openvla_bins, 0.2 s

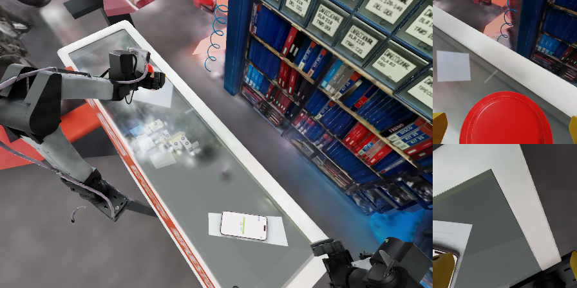R 275 322 515, -1 40 92, 27 88 -38, 94. L -269 -283 828, 22 -49 85, 96 24 -11, 93. Camera 724, 0 -40 -92

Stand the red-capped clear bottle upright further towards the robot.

128 128 128 128 128 128 254 128 128 128 128 128 128 255
